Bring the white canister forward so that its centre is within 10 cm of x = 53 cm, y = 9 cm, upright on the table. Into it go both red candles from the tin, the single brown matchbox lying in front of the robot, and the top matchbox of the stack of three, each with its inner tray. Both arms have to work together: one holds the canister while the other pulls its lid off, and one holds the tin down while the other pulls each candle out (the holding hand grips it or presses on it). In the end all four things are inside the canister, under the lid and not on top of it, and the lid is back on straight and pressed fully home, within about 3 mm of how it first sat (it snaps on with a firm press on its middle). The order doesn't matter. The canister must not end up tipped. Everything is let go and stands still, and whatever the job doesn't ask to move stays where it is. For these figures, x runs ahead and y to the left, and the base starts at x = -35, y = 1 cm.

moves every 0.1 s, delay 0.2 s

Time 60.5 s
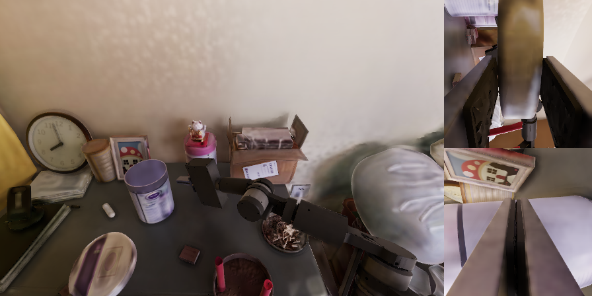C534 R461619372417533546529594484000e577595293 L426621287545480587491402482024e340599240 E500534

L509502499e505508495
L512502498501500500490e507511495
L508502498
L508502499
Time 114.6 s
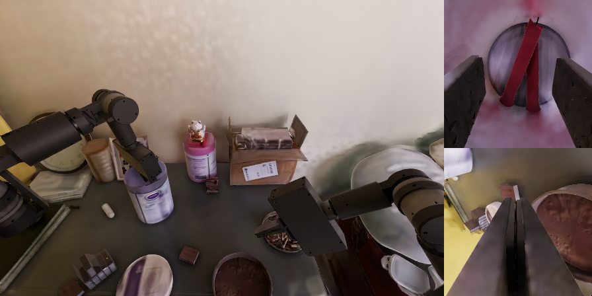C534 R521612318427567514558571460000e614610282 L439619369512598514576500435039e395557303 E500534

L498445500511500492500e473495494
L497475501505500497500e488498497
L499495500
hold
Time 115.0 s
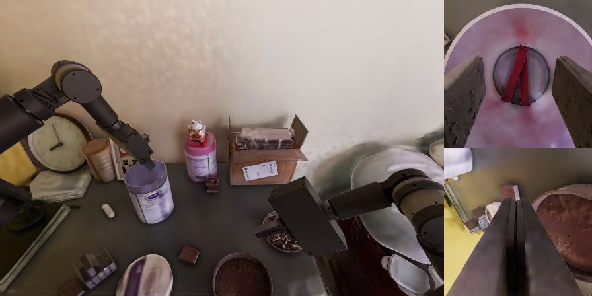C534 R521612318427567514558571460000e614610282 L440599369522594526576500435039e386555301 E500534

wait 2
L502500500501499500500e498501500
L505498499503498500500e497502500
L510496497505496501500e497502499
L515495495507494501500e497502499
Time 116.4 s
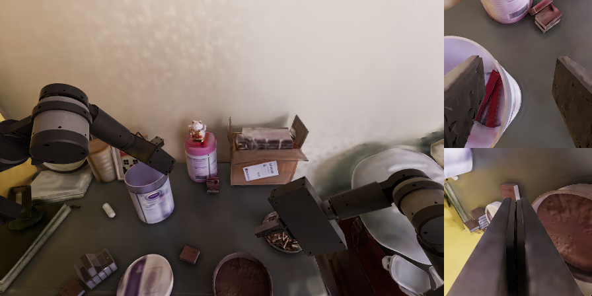C534 R521612318427567514558571460000e614610282 L458592357523582553586509449039e382557300 E500534

L503499496e499501500
hold
hold
hold
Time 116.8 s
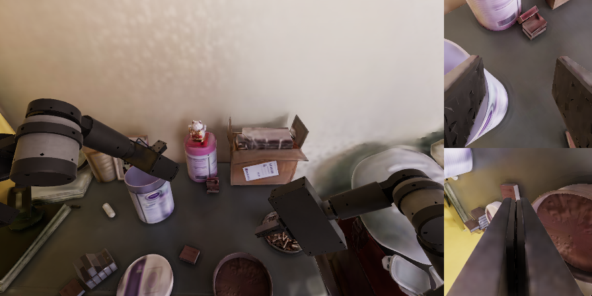C534 R521612318427567514558571460000e614610282 L462591353527578556586507449039e381558300 E500534

hold
L503510495498499501500e503503501
L512535481495499502500e510511503
L522563461491500503500e516523504
L526578445488500503500e520530504
L524576436488501503500e521531502
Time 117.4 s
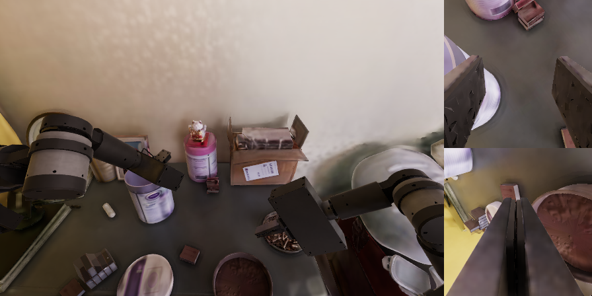C534 R521612318427567514558571460000e614610282 L465601348525581553587506451039e384561300 E500534

L519561440490502502500e518528500
L511538459494501501500e512518499
L504514484e505507500
L501502498
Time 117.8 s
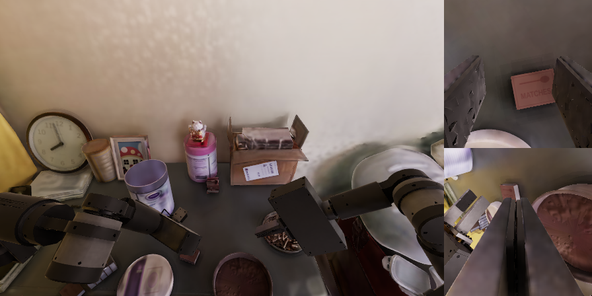C534 R521612318427567514558571460000e614610282 L474630324522590539586501449039e391572301 E500534

hold
hold
hold
L500500500500500500534
L500500500500500500534
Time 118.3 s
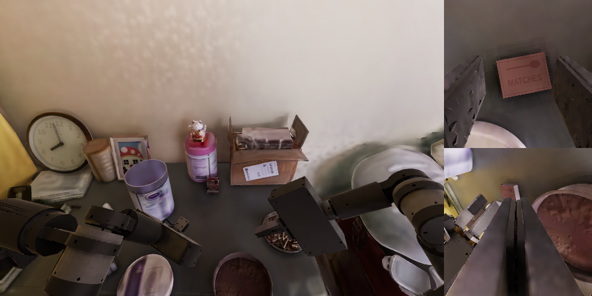C534 R521612318427567514558571460000e614610282 L475632321522590538586500449039e392574301 E500534

L500500500500500500512
hold
hold
hold
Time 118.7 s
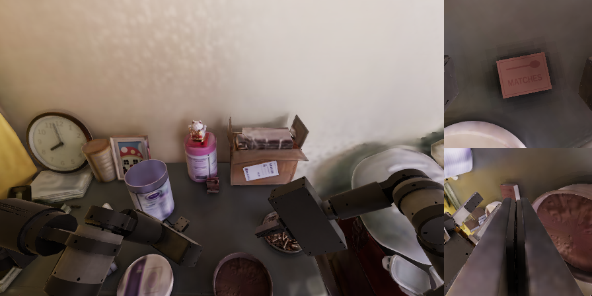C534 R521612318427567514558571460000e614610282 L475632322522590538586500449073e392575301 E500534

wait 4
L502513501e500506499
L506537503e501517497
L505543502e501520496
L502522500e500511497
L501504500
hold
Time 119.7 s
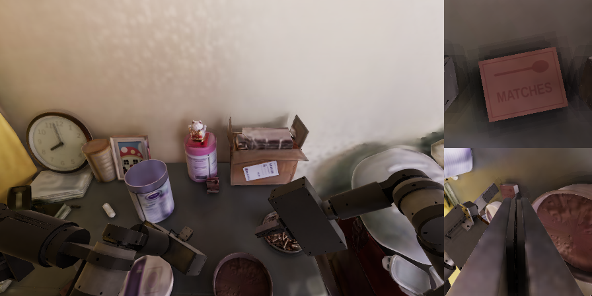C534 R521612318427567514558571460000e614610282 L476644322521590538586501449073e393579300 E500534

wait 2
L500500500499500500494
L500500500500500500494
L500500500500500500488
L500501499499500500488
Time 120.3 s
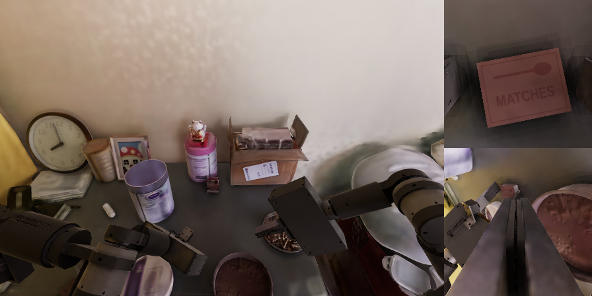C534 R521612318427567514558571460000e614610282 L476644323521590538586501450069e393580300 E500534

L500500500500500500488
L500500500500500500488
L500500500500500500488
L500500500500500500488
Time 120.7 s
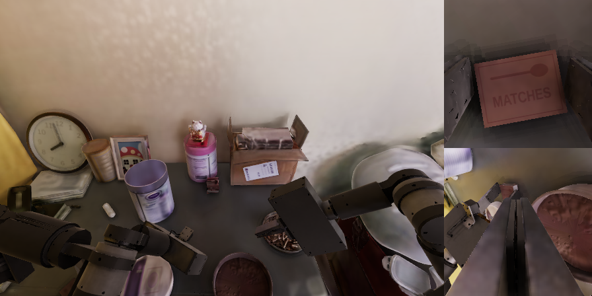C534 R521612318427567514558571460000e614610282 L476644323522590538586501450053e393580300 E500534

L500500500500500500488
L500500500500500500494
L500500500500500500494
L500500500500500500494
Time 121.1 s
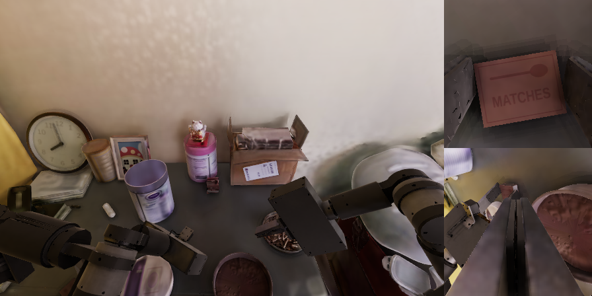C534 R521612318427567514558571460000e614610282 L476644323522590538586501450051e393580300 E500534

L500500500500500500504
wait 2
L497491508501500501500e500495501
L489467525501498503500e500484504
L482438536500498505500e502471506
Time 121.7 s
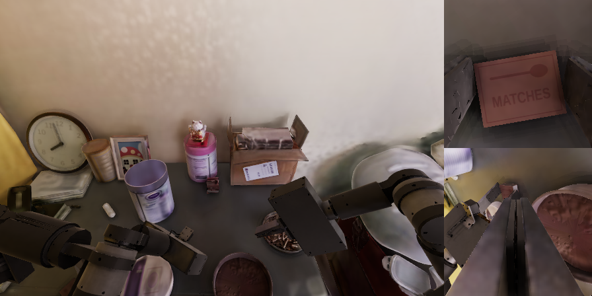C534 R521612318427567514558571460000e614610282 L476644323521590538586501449051e393579300 E500534

L481420530497501505500e503462506
L485417512494505502500e503461505
L491429496493508499500e502467502
L496454492494507499500e502479501
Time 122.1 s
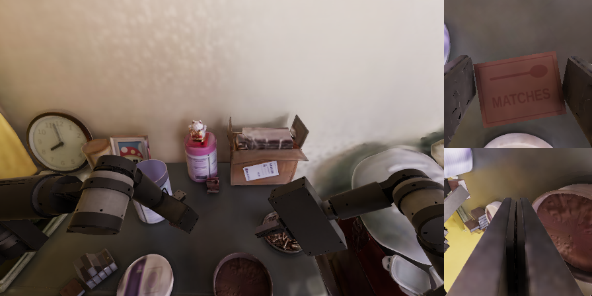C534 R521612318427567514558571460000e614610282 L469617335516592535586505448051e393568302 E500534

L499482496497503500500e502491500
L500497498
hold
hold
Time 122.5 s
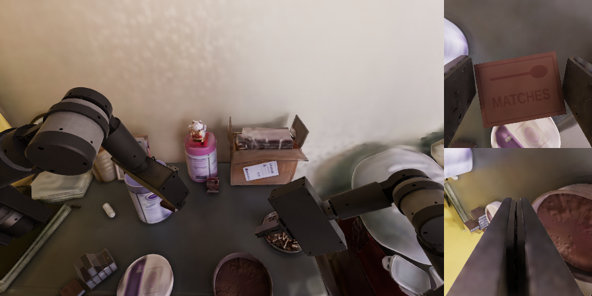C534 R521612318427567514558571460000e614610282 L468601333520594529582501442051e394560303 E500534

hold
L499498504e499501500
L496493514501501499500e499501500
L491489527502501499500e499502500
L485486536502501499500e500503500
L479486541502501500500e500504500
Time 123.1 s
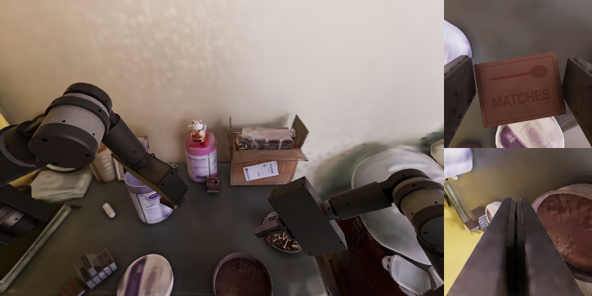C534 R521612318427567514558571460000e614610282 L466599337520594529581501441051e394560303 E500534

L472489542501501500500e501504500
L467494539499502500500e500504500
L465500534497502501500e501504500
L465504527497502502500e501503500
